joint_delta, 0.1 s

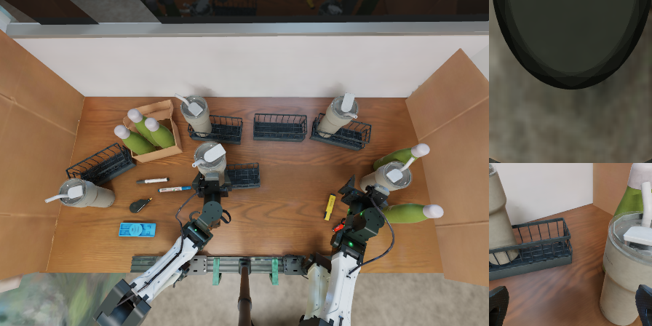R joints -30 49 24 9 -1 0, 285 -414 224, 83 -48 -28, -50 -87 -1, 90. L joints -40 70 27 29 -40 -9, 336 112 220, 98 2 -18, 2 -100 -1, 81. Camera 149 2 981, 27 0 -96, 0 -100 0

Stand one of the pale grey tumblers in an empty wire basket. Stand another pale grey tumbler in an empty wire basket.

R500500500500500500501 L501514495513494485459
